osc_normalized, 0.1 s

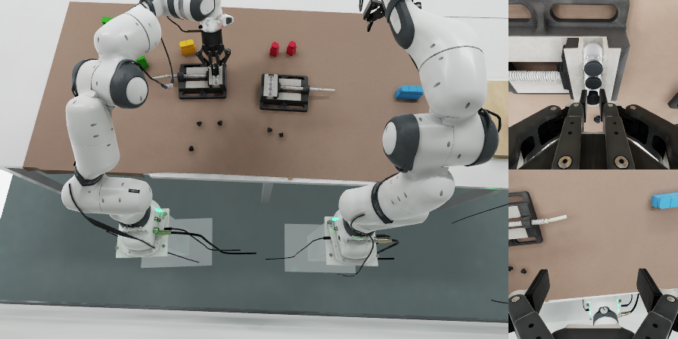R 527 -406 353, -8 -1 -100, -12 -99 2, 88. L 548 146 79, -48 -4 -88, 7 -100 0, 18. Camera -206 -27 1177, 31 0 -95, 4 -100 1

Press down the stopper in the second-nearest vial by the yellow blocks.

[0.000, 0.000, 0.000, 0.000, 0.000, 0.000, -1.00, -0.003, -0.002, -0.001, 0.000, 0.000, 0.000, 1.00]
